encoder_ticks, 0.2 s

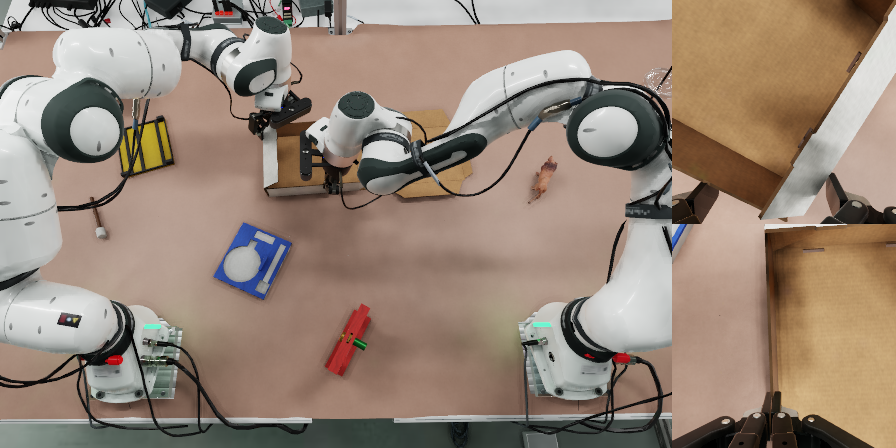R joints 12 52 47 -100 -45 141 -13, 387 47 48, -2 21 -98, 100 4 -1, 4. L joints -12 46 -25 -90 25 121 96, 563 205 43, -12 15 -98, -60 78 19, 89. Camera -91 14 1037, 34 1 -94, 0 -100 -1
2180,2642,2588,910,1533,3649,1898,4,1914,2569,1761,1026,2330,3426,3143,89

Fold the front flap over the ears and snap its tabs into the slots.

2182,2639,2584,908,1528,3652,1904,0,1884,2603,1765,1103,2320,3334,3111,89
